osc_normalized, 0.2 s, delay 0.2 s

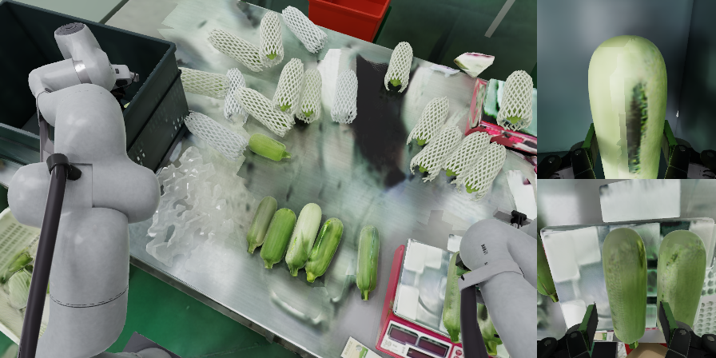R 534 -374 211, 0 -1 -100, 3 -100 1, 72. L 568 701 149, -7 -4 -100, 6 -100 3, 68. Camera 160 -5 1032, 43 20 -88, 42 -91 0

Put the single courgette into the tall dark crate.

[-0.003, 0.002, 0.000, 0.000, 0.000, 0.000, -0.65, 0.004, -0.002, 0.003, -0.001, 0.005, 0.003, 0.37]
